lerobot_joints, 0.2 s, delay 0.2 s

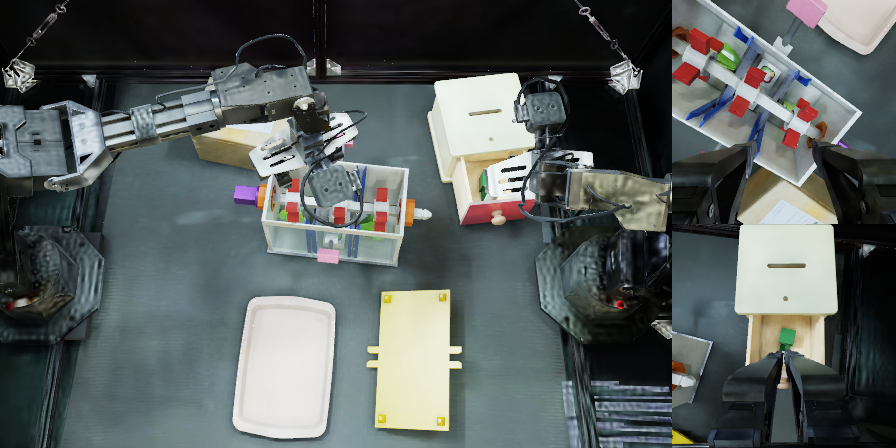R joints -10 -40 52 -35 69 83, 143 -304 179, 57 9 -82, 14 -99 -1, 0. L joints 16 23 -23 -4 91 77, 128 21 185, -6 1 -100, -47 88 4, 49. Camera -308 -24 1066, 37 0 -93, 0 -100 0
{"right_j1.pos": -10.4, "right_j2.pos": -40.3, "right_j3.pos": 52.3, "right_j4.pos": -34.7, "right_j5.pos": 69.0, "right_j6.pos": 82.9, "right_grip.pos": 0, "left_j1.pos": 16.5, "left_j2.pos": 23.2, "left_j3.pos": -22.6, "left_j4.pos": -3.6, "left_j5.pos": 90.5, "left_j6.pos": 77.3, "left_grip.pos": 78}

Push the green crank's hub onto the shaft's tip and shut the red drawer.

{"right_j1.pos": 16.6, "right_j2.pos": -39.5, "right_j3.pos": 53.7, "right_j4.pos": -34.1, "right_j5.pos": 82.6, "right_j6.pos": 106.6, "right_grip.pos": 0, "left_j1.pos": 18.9, "left_j2.pos": 8.1, "left_j3.pos": 1.2, "left_j4.pos": -0.3, "left_j5.pos": 80.4, "left_j6.pos": 36.0, "left_grip.pos": 80}
